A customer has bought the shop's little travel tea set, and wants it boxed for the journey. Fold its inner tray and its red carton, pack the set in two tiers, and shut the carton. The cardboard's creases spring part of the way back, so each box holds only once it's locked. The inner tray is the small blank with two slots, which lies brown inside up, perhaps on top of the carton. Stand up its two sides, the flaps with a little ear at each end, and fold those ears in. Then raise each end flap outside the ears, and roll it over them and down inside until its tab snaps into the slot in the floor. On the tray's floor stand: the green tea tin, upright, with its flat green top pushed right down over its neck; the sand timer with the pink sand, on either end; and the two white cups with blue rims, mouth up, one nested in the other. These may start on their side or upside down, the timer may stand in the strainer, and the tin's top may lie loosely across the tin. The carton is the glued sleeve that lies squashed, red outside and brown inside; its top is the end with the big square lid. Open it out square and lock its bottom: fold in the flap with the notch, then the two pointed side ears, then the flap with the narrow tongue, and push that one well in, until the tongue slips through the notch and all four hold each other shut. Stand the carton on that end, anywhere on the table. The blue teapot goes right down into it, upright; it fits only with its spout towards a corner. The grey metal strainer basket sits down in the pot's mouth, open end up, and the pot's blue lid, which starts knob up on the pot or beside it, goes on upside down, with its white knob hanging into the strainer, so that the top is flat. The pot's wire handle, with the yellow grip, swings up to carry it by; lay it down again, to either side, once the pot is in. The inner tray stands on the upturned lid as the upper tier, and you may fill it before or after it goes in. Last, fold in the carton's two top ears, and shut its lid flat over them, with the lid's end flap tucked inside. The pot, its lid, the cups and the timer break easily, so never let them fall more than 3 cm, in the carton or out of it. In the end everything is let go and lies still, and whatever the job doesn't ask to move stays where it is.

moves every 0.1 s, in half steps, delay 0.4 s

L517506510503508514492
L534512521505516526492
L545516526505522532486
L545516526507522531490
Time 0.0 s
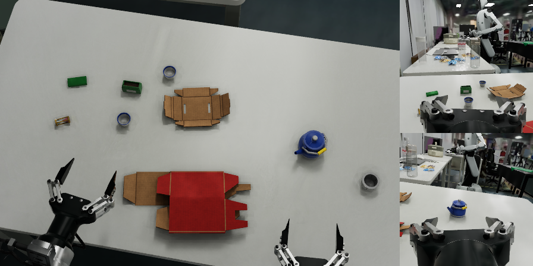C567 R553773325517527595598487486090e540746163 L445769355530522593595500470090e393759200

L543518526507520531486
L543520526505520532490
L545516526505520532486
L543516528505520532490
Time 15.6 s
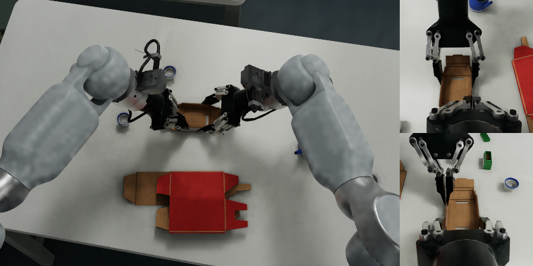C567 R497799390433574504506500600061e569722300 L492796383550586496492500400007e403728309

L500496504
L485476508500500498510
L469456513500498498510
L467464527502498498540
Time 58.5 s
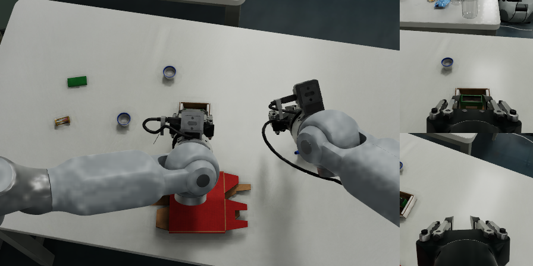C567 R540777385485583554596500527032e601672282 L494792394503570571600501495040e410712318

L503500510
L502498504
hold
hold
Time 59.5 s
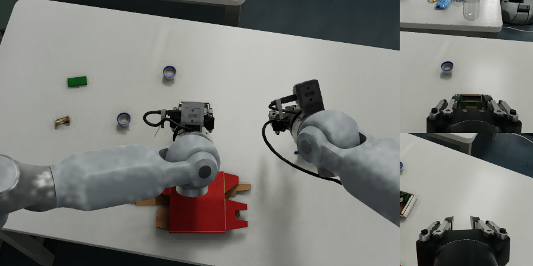C567 R540777385485583554596500527032e601672282 L494792397503570571600500496040e412712318

L498500502
L498500502500500500514
hold
L498472500
L498444500500500500494
L482430500500498500493
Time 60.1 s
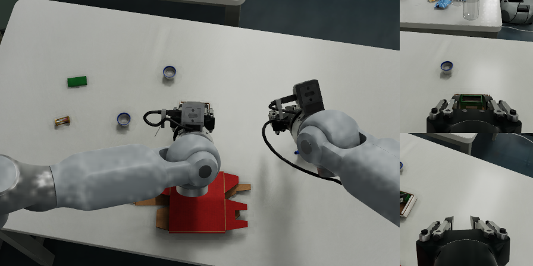C567 R540777385485583554596500527032e601672282 L494792397503570571600500496041e412712319

L463438494498498500494
L442470500494496501500
L433492511494494499500
L431506515494494499500e452504483
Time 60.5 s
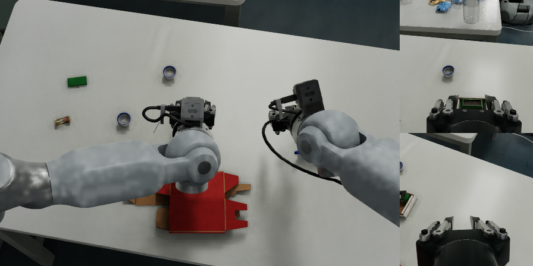C567 R540777385485583554596500527032e601672282 L494785397502571571600500496049e410709319

L429508513492494499505e452506481
L429508513492494499505
L429506513492494501500
L429506513492494501500
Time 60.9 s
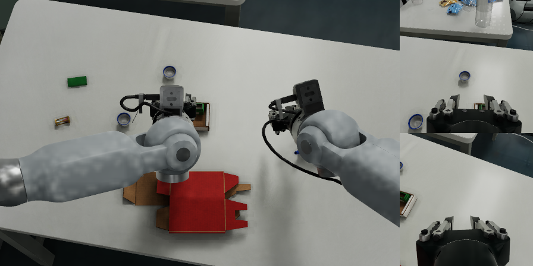C567 R540777385485583554596500527032e601672282 L482780398500573568600500500046e401705317

L427504517494494499500
L425504517494494499500
L425506515492494501506
L427504517492494501506e468508479
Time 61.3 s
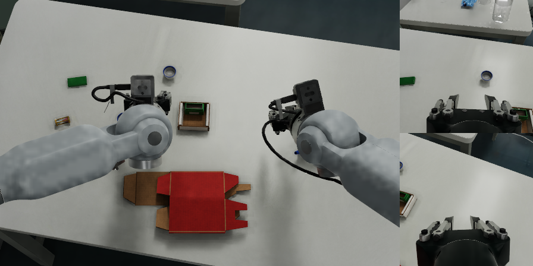C567 R540777385485583554596500527032e601672282 L469782400498577563600500503049e393705313

L427504517494492499505e470510479
L427508515494492499500
L427510513492494501500
L431506515494494501500
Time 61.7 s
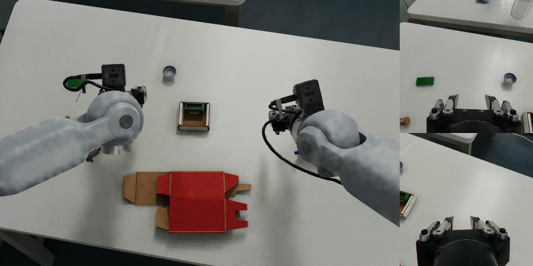C567 R540777385485583554596500527032e601672282 L455783402496581559600500506052e386703310

L453502513
L463502508496496498506
L467502507496498498506
L461500510498496500500
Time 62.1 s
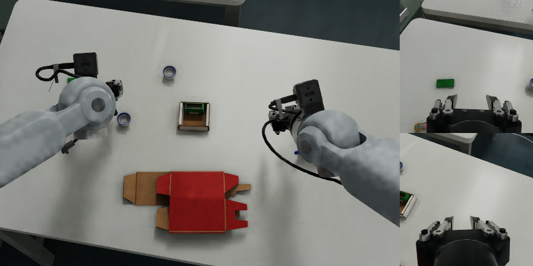C567 R540777385485583554596500527032e601672282 L441784405494584555599500510055e380704307

L467502507
L477502506498498500500
L478502504e498484502
L480500504498498500500e498480502
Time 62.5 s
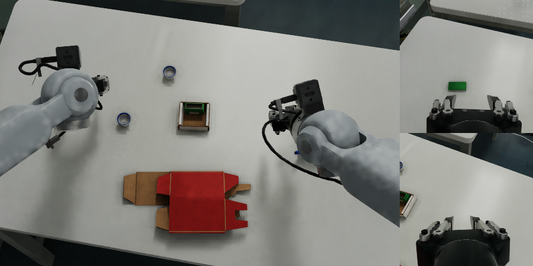C567 R540777385485583554596500527032e601672282 L434785407494585552599500512060e378703305

L478502504
L478502504498498502500
L480504502
L488502501
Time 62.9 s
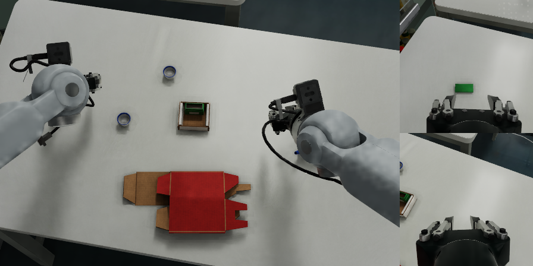C567 R540777385485583554596500527032e601672282 L430785408494586551599499513061e377701304

L492502499
L496502498
L496502500
L496502500
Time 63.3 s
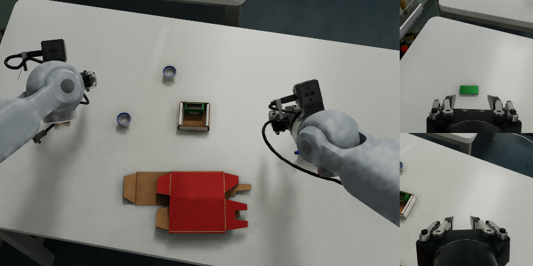C567 R540777385485583554596500527032e601672282 L427785408493586551599500514061e377700304

L496502498
hold
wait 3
L497522510
L496538520498498500500
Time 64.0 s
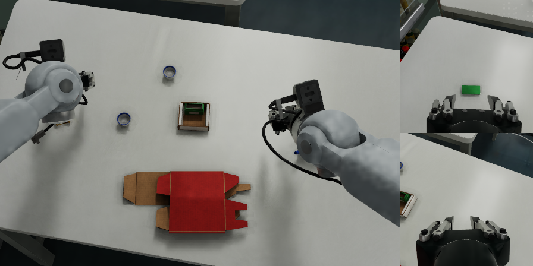C567 R540777385485583554596500527032e601672282 L427785408492586550599500514061e377700305

L494544517
L495536515
L493528513
L495526511
L497522508e509492509
L499518506e509488509
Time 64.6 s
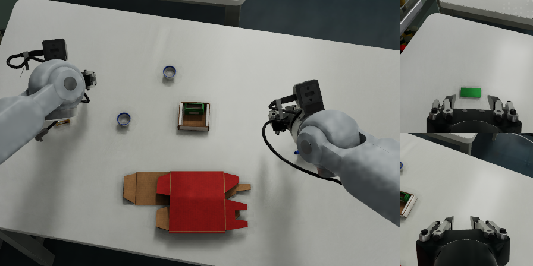C567 R540777385485583554596500527032e601672282 L426791412492586550599500515061e379702306

L497512508
L499512508
L499514508
L499514506
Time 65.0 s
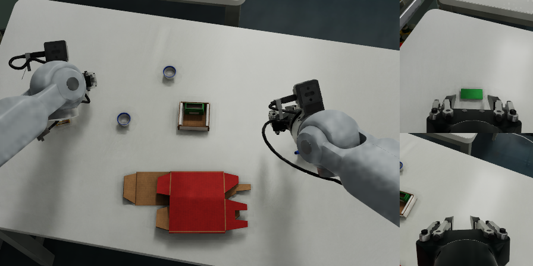C567 R540777385485583554596500527032e601672282 L426796413492587549599500515061e382703308

L498510502500500500475
L500504500500500500475e502492502
L500502498500500500482e500492502
L502500500500500500493
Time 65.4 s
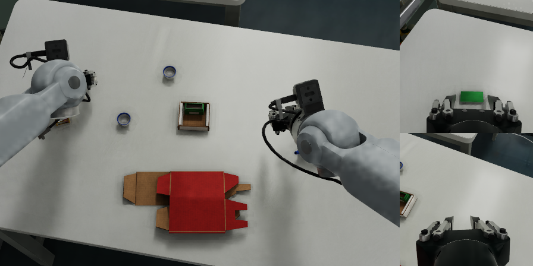C567 R540777385485583554596500527032e601672282 L425797415492586550599500515061e383702309

L502502500500500500493
L502502500500500500493
hold
hold
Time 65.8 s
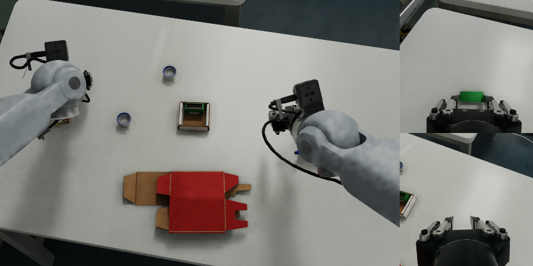C567 R540777385485583554596500527032e601672282 L425798415492586550599501515044e384702309

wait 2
L500470500
L500440500
L527442489504504502490
L554462477510506501490
L561488466508506501504
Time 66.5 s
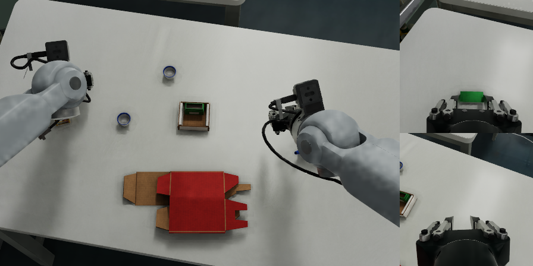C567 R540777385485583554596500527032e601672282 L425798415492587549599501515043e383701309

L559494464506506503500
L559496464509506505490
L570498459509508505490
L547502469504506504504
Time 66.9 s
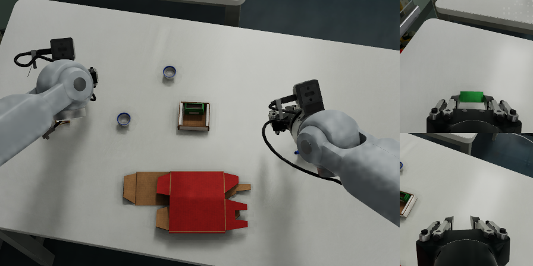C567 R540777385485583554596500527032e601672282 L431789412492584553599501514043e382698309

L546500473504506504500
L549498471508504503490
L572500459508508503490e519526508
L547502469504506504504e512522503
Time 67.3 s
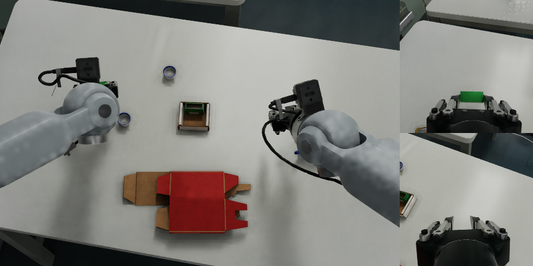C567 R540777385485583554596500527032e601672282 L442788406491581558599504510043e383699309

L545500471504504502500
L551492471508504503490
L573496461508508503490
L547502471504506504504
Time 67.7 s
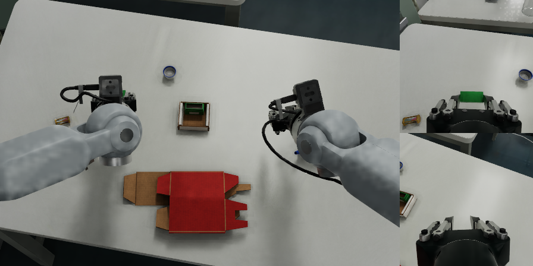C567 R540777385485583554596500527032e601672282 L452788400490578562600506507043e386702311

L542502474506504503500
L549496471508504503490
L566500459506508503490
L544500474504506504504
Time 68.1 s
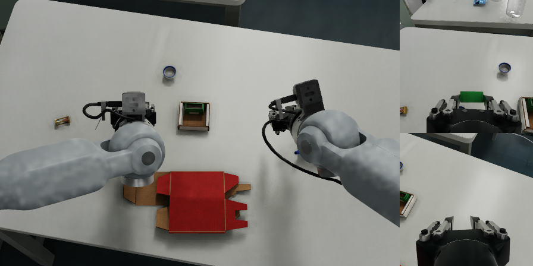C567 R540777385485583554596500527032e601672282 L462786395491574566600508505043e391704313

L532500479504504504500
L530498481506502503490
L534500479
L527502483502504502504e525484512
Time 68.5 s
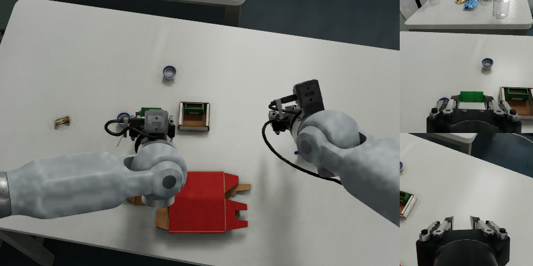C567 R540777385485583554596500527032e601672282 L472786389491571570599510502043e397706315

L519500490e521478512
L515496492504502502490
L513496493
L513498491502502502504
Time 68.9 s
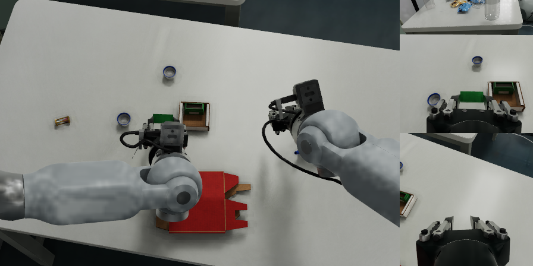C567 R540777385485583554596500527032e601672282 L477786385491568573599512501043e402707317

L515498492e519480510
L513500493502502502490e521474512
L508496499
L502498500500500500504
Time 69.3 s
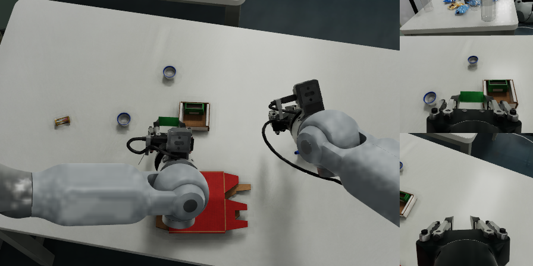C567 R540777385485583554596500527032e601672282 L480785384491567574599513501043e405705318

hold
L500498500500500500490
hold
L516498519500500500504
